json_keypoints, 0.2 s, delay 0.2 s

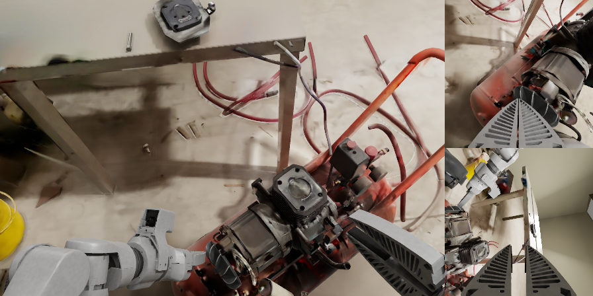R 540 42 865, 63 73 -29, 33 9 94, 26. L 538 310 520, 33 -30 -90, 0 -95 32, 0. Camera 363 142 1353, 47 19 -86, 21 -97 -10
{"right": {"points": [465.0, -44.6, 899.6, 532.6, 40.4, 843.5, 547.8, 44.5, 886.9]}, "left": {"points": [498.9, 346.5, 627.2, 538.2, 300.9, 522.9, 538.2, 319.9, 516.5]}}

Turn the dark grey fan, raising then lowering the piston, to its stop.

{"right": {"points": [465.3, -44.7, 900.0, 532.5, 40.2, 843.0, 548.2, 44.4, 887.7]}, "left": {"points": [503.6, 348.3, 619.8, 543.6, 302.6, 515.8, 543.7, 321.6, 509.4]}}
